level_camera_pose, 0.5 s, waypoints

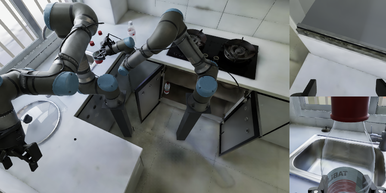R -404 827 888, -92 39 7, 8 0 100, 56. L -431 548 64, -4 82 -57, -100 0 7, 87. Camera 1723, -3 85 52, 100 4 0
R399707472408539507508500600056 L392637266496582443400500507087

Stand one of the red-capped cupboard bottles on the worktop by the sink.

R385719470410539483482501598016 L393637266495582443400500508087
